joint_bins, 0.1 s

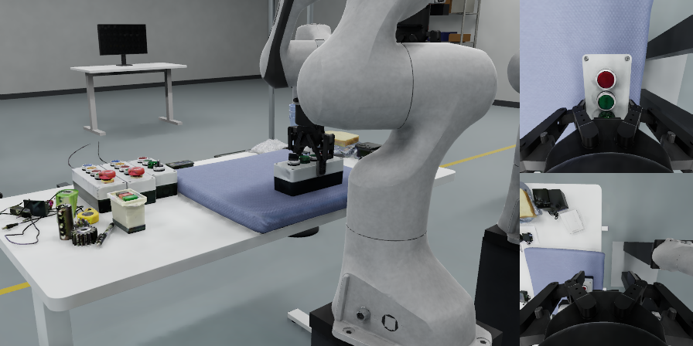R joints 0 -40 0 -153 -1 113 44, 335 -254 315, 0 -1 -100, -100 -2 0, 85. L joints -33 16 0 -132 0 148 13, 445 -39 92, 0 0 -100, -100 2 0, 68. Camera -409 811 425, 75 -61 -28, -63 -78 0

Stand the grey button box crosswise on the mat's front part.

128 128 128 128 128 128 128 255 128 125 128 128 128 125 128 255
